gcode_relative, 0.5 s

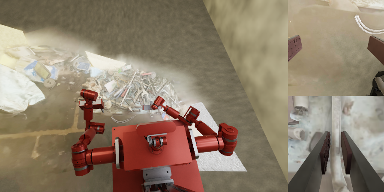R 458 -36 23, 38 7 -92, -3 -100 -9, 14. L 385 410 222, -5 1 -100, -1 -100 -1, 94. Camera -113 49 1395, 45 -3 -89, -11 -99 -2

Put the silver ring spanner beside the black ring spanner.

T1 G91 G1 X-10.3 Y-7.2 Z2.3 A-0.1 B-0.2 C3.2 S0.0
